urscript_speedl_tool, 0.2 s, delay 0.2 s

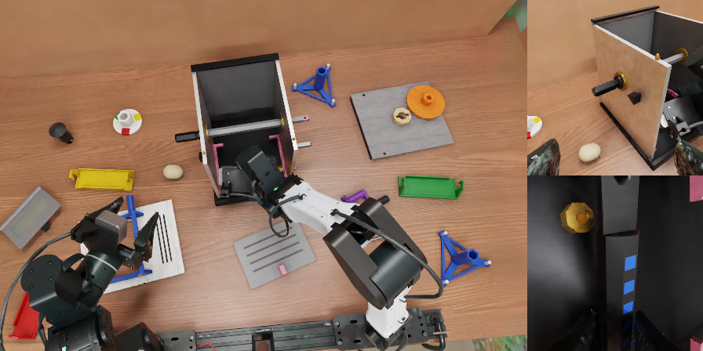R -33 905 336, -26 80 55, -1 -57 82, 18. L -235 675 174, 37 24 90, 92 4 -39, 69. Camera 947, -1 94 34, 100 1 0

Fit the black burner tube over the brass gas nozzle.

speedl(in_tool([0.002, 0.004, -0.001, 0.01, 0.01, 0.01]), a=5) # right
rq_move(255) # right
speedl(in_tool([0.000, 0.000, 0.000, 0.00, 0.00, 0.00]), a=5) # left
rq_move(61) # left
